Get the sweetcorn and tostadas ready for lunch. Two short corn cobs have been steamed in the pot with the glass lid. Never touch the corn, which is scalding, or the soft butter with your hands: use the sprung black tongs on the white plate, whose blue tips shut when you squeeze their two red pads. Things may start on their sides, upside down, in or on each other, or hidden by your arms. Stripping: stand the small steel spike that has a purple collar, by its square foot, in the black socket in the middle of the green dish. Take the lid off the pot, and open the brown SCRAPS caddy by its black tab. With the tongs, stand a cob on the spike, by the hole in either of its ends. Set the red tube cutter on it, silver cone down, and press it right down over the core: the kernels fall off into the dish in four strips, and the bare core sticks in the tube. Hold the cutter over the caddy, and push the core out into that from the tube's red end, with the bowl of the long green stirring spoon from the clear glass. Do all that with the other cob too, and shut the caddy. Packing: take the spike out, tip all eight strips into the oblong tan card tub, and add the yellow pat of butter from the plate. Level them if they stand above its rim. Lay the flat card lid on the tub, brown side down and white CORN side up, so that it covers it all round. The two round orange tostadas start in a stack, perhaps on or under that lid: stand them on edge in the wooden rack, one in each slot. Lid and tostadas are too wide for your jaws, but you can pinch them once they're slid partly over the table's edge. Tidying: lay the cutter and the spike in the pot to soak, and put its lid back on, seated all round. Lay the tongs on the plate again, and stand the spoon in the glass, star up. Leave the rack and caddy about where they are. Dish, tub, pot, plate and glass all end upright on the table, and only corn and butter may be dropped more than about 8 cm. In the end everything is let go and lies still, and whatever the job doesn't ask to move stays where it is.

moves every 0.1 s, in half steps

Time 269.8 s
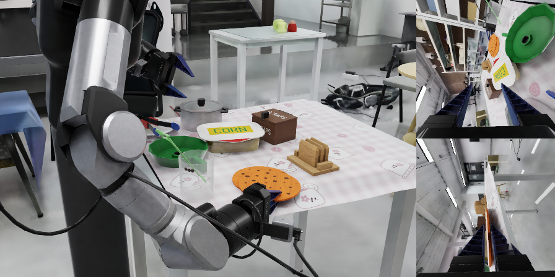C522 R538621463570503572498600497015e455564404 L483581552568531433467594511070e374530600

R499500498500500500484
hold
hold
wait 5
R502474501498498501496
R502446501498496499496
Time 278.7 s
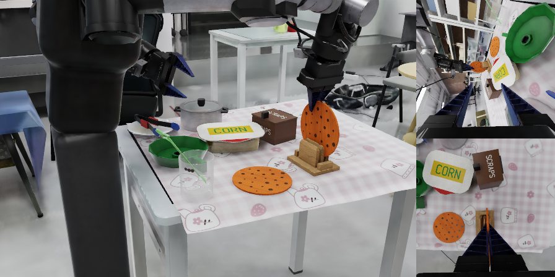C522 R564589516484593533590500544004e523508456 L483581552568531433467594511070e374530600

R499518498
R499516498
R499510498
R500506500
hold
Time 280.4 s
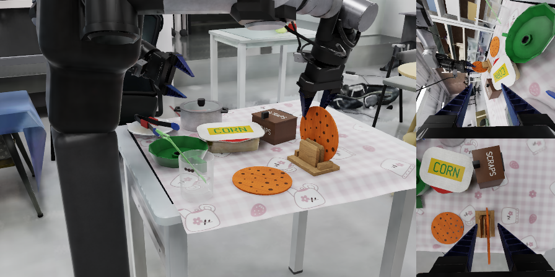C522 R564591516484593533590500544048e523509456 L483581552568531433467594511070e374530600

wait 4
R501474498
R504450493
R490428488499504498500
R471424485498508499500
R448464484496510499500
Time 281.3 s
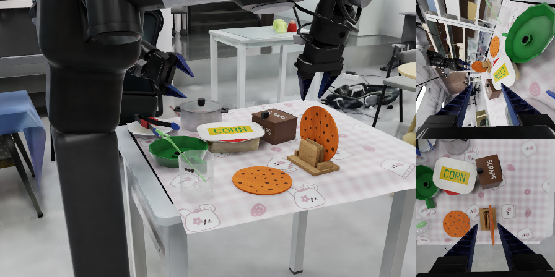C522 R561579512486594532593501538048e524501448 L483581552568531433467594511070e374530600

R434506487493512498500
R429522485492510500500
R441530490494512500500
R449544487493514498500
R451548487491514498500
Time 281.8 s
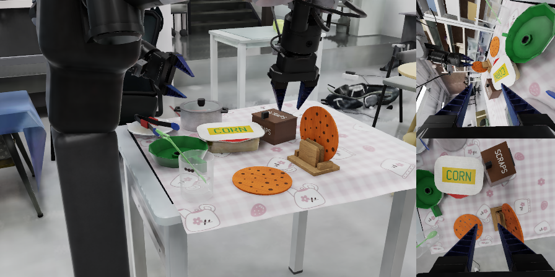C522 R547587509492596528597501524048e523497438 L483581552568531433467594511070e374530600

R457552489491514498500
R465558493493514498500
R465560495494514500500
R466562491492514500500
R466562491492514500500
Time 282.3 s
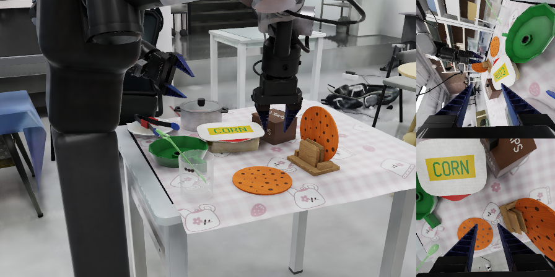C522 R539602508498598522600500509048e523500440 L483581552568531433467594511070e374530600

R469558492492512500500
R480536495496508501500
R484528496496506501500e502526501
R486530496496508499500e502530501
R481530499498508501500
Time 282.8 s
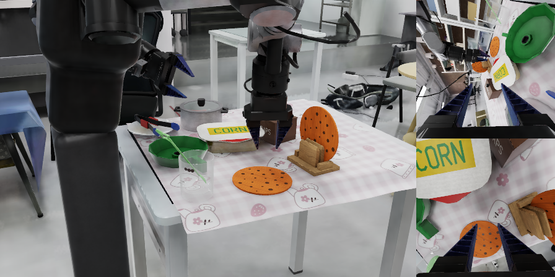C522 R534612506500598518600500501048e524506443 L483581552568531433467594511070e374530600

R485522500
R487518497498504501500
R489516497
R491514498498502501500
R491514496496504501500e499520498
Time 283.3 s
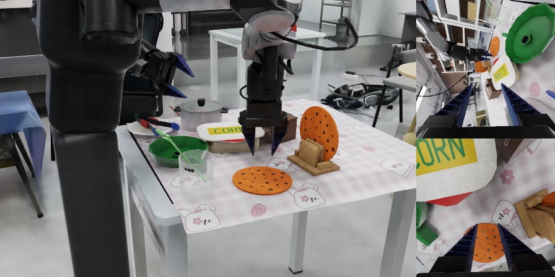C522 R532616506500599516600500497048e524508444 L483581552568531433467594511070e374530600

R493514498e499522498
R492510502500504500500
R498504501
hold
hold
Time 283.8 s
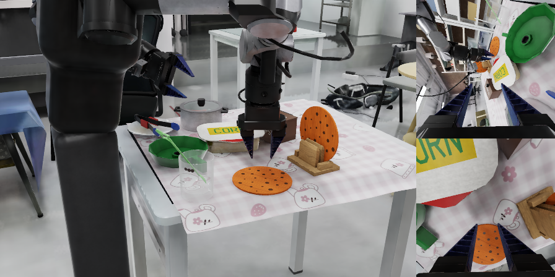C522 R531618506501599516600500495048e524511444 L483581552568531433467594511070e374530600

hold
R498506499
R498510499
R495516497500498500500
R498520499
R497518497498498501500
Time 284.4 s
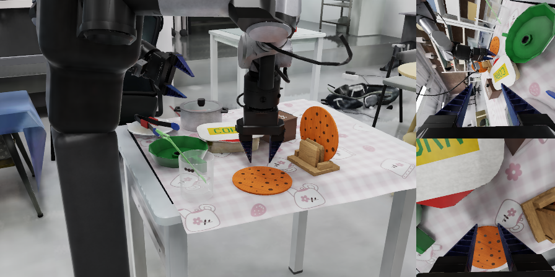C522 R530621505501599516600500497048e524513444 L483581552568531433467594511070e374530600

R499514496
R501510496e498516492
R501508496e497516490
hold
hold
